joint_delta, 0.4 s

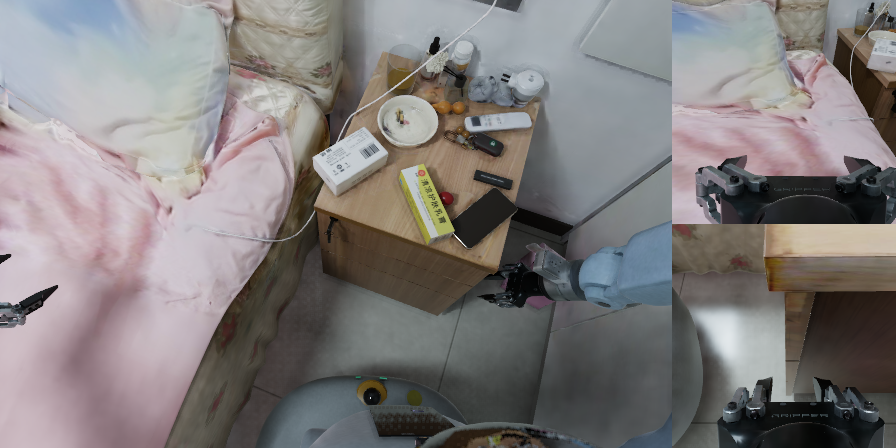R joints -126 -60 24 103 81 24 -6, 369 -253 -161, 15 43 -89, 94 -33 -1, 45. L joints 122 -38 -109 -93 -40 24 74, 299 572 138, 70 -40 -59, -48 -88 2, 104. Camera 122 79 807, 38 1 -93, 3 -100 0

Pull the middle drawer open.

R465494522482506493515499
